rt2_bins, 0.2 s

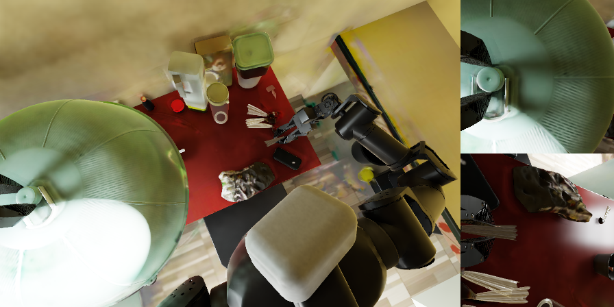R 345 -205 70, -2 68 -73, 100 2 0, 14. L 354 420 547, 1 -3 -100, -95 -31 0, 37. Camera 207 68 958, 18 -8 -98, -40 -92 0

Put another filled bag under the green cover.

0 129 128 128 128 129 128 255 128 128 128 128 128 128 255
